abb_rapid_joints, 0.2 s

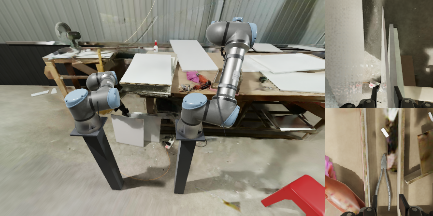R joints -109 -135 -47 -88 90 5, 705 -690 1053, -1 0 -100, -41 -91 1, 33. L joints -69 -189 -51 -54 66 -60, 652 302 363, -19 -51 -84, 98 -11 -16, 27. Camera -571 -171 1483, 78 4 -62, 5 -100 0
T_ROB_R: MoveAbsJ [-108.9,-135.0,-47.1,-88.2,89.8,5.2], vmax, fine, tool0;
T_ROB_R: g_MoveTo 33.1;
T_ROB_L: MoveAbsJ [-68.5,-189.3,-51.1,-53.5,66.1,-60.1], vmax, fine, tool0;
T_ROB_L: g_MoveTo 26.8;

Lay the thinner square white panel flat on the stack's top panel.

T_ROB_R: g_MoveTo 32.7;
T_ROB_L: MoveAbsJ [-68.8,-189.1,-51.4,-53.0,66.0,-60.4], vmax, fine, tool0;
T_ROB_L: g_MoveTo 27.2;
